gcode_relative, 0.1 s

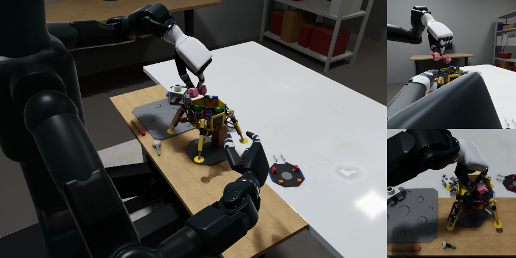R 400 -296 262, 31 94 17, 95 -31 -2, 42, tips -28 49 215, -21 106 209, -28 67 143, -46 80 131, -69 90 130. L 429 -41 267, 0 -24 -97, 65 -74 18, 4, tips 10 82 216, 3 109 212, 16 74 153, 34 84 140, 58 94 142. Camera -34 -789 747, 42 69 -58, 85 -52 -1

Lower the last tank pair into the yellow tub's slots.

T1 G91 G1 X0.0 Y-1.0 Z0.1 A-0.4 B0.0 C0.0 S49.1
T2 G91 G1 X3.9 Y-2.0 Z-7.5 A3.9 B0.2 C1.1 S0.0
